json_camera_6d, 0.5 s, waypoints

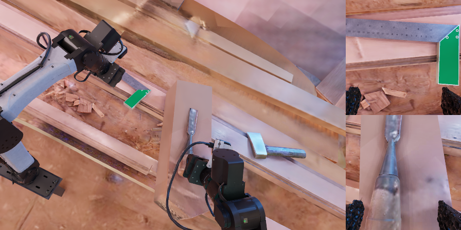R 80 139 685, -19 -23 95, 91 32 26, 72. L -216 -143 792, 5 7 100, 83 55 -8, 78. Camera 932, 25 -39 -89
{"right": {"position": [0.080, 0.139, 0.685], "rotation": [0.362, -0.919, -0.155, 0.913, 0.316, 0.256], "gripper": 0.072}, "left": {"position": [-0.216, -0.143, 0.792], "rotation": [0.556, -0.831, 0.030, 0.830, 0.552, -0.075], "gripper": 0.078}}

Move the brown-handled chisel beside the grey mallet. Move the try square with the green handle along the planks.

{"right": {"position": [0.063, 0.131, 0.700], "rotation": [0.352, -0.926, -0.135, 0.918, 0.313, 0.245], "gripper": 0.072}, "left": {"position": [-0.145, -0.107, 0.851], "rotation": [0.577, -0.816, 0.033, 0.814, 0.572, -0.100], "gripper": 0.073}}
